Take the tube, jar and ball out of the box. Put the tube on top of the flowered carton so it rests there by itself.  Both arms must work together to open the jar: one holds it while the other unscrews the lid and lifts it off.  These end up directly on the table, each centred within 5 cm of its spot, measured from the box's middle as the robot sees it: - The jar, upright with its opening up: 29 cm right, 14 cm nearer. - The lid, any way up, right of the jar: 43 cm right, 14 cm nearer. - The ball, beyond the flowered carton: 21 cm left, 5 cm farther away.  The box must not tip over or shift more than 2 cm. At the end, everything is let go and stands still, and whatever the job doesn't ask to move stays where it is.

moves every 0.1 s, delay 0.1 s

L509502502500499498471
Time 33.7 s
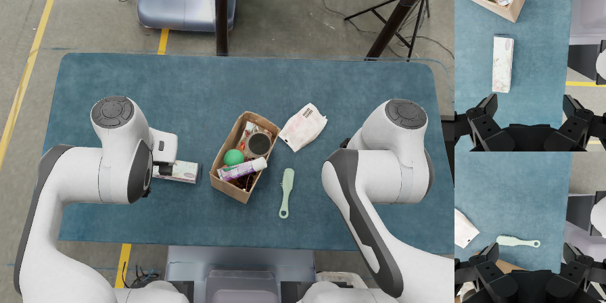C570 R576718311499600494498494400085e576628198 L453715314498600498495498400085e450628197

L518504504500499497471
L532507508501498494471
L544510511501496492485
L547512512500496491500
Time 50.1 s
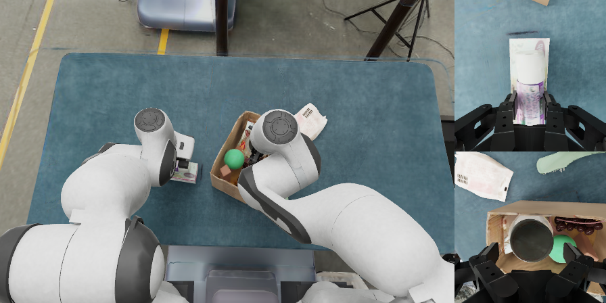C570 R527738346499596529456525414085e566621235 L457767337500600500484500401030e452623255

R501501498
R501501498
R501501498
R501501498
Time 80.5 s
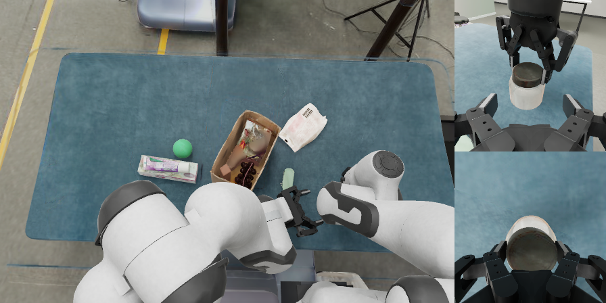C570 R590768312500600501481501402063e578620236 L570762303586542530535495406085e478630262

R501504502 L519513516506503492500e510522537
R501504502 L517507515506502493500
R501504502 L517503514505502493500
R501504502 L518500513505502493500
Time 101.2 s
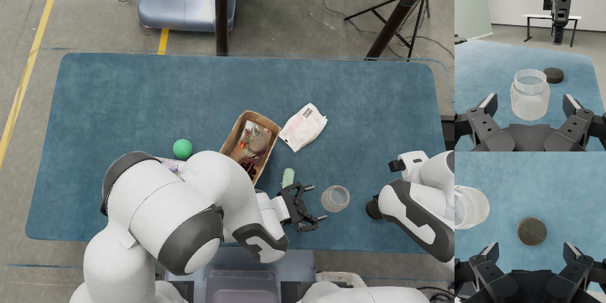C570 R624757306500600500598500518085e591623219 L574765307591530529530499405085e475637277

done
